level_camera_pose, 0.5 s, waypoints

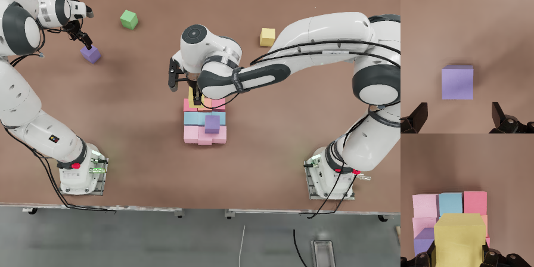R -14 951 521, 2 100 0, 1 0 100, 56. L -550 1036 834, -1 100 0, 81 0 -58, 86. Camera 1156, -1 94 35, 100 1 0
R497738380502600500501500600056 L362759459499600500581500442086

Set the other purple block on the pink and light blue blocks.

R495744381501600500501500600040 L362766462500600500581500441086
